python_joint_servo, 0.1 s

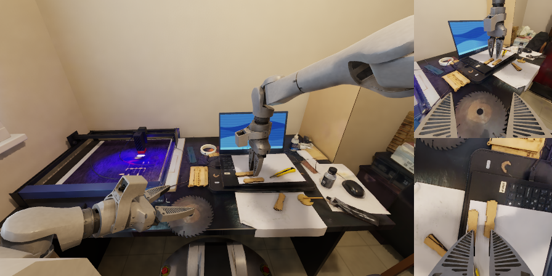R joints 23 -22 -135 -68 43 -18 61, 339 -176 72, -1 0 -100, 98 19 -1, 32. L joints 125 25 -22 -151 -15 44 -44, 140 124 131, 63 -62 -47, -71 -71 0, 119. Base. Camera -237 25 571, 87 1 -49, 0 -100 -2
right.servo_j([0.396, -0.377, -2.362, -1.191, 0.743, -0.322, 1.073])
right.gripper.move(0.032)
left.servo_j([2.177, 0.428, -0.379, -2.639, -0.254, 0.769, -0.765])
left.gripper.move(0.119)
base.move(0.000, 0.000, 0.000)

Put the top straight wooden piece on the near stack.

right.servo_j([0.454, -0.457, -2.407, -1.316, 0.675, -0.222, 1.046])
right.gripper.move(0.033)
